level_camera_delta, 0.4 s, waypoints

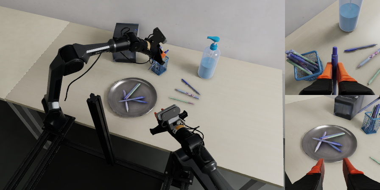R 74 833 528, -44 37 82, 87 -6 49, 30. L 97 798 842, 63 68 39, 45 9 -89, 7. Camera 1019, 0 80 60, 100 0 0

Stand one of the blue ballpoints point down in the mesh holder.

R500500500500500500501 L510450602517482443493
